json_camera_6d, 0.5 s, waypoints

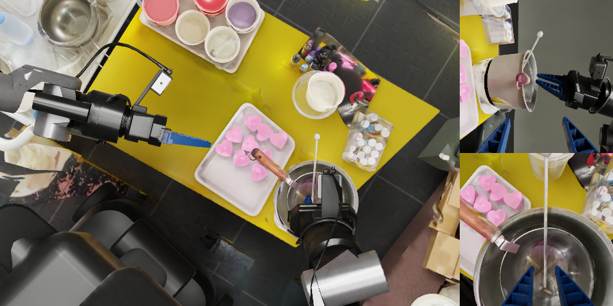R 169 92 1119, -1 -40 92, 100 -2 0, 22. L -52 -18 1091, 96 22 15, 14 8 -99, 50. Camera 1287, 0 -4 -100
{"right": {"position": [0.169, 0.092, 1.119], "rotation": [-0.020, -0.918, -0.396, 1.000, -0.024, 0.005], "gripper": 0.022}, "left": {"position": [-0.052, -0.018, 1.091], "rotation": [0.232, -0.971, -0.050, 0.136, 0.083, -0.987], "gripper": 0.050}}

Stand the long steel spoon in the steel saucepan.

{"right": {"position": [0.182, 0.131, 1.032], "rotation": [-0.026, -0.920, -0.392, 1.000, -0.029, 0.001], "gripper": 0.061}, "left": {"position": [-0.052, -0.018, 1.091], "rotation": [0.230, -0.972, -0.049, 0.138, 0.082, -0.987], "gripper": 0.051}}
